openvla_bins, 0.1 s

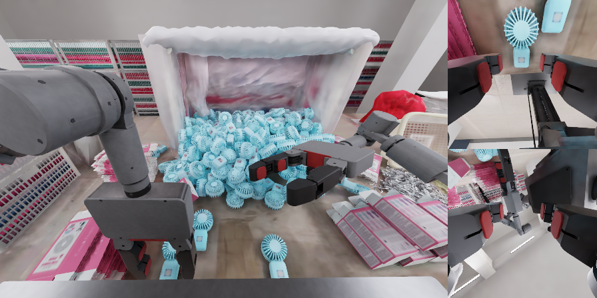R 112 78 361, -87 25 -42, 47 20 -86, 106. L -154 325 412, 0 88 48, 100 3 -5, 106. Base. Head 0 35. Camera 556, 0 -82 -58

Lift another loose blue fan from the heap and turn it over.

128 128 128 128 128 128 255 128 118 121 128 128 128 254 128 128 128 128 128
